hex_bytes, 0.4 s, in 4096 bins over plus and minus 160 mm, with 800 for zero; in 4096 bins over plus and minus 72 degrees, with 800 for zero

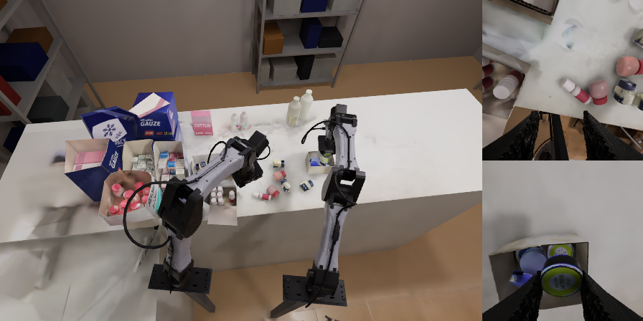R 373 875 648, 11 97 19, 99 -10 -9, 38. L 33 834 483, 11 98 15, 88 -17 44, 45. Camera 967, 1 82 57, 100 -1 0

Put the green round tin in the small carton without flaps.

8027FE7FB800800800B76679BA7B3B81F79084F780
